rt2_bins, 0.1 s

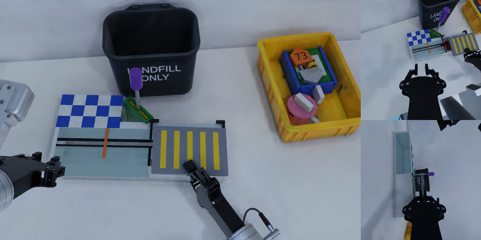R 481 -49 103, 85 52 4, -1 -5 100, 6. L 466 181 189, 62 -15 -77, -26 -97 -2, 23. Camera 203 -19 744, 51 -2 -86, -4 -100 0

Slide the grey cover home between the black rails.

0 128 129 125 128 128 128 255 126 132 130 128 128 128 169
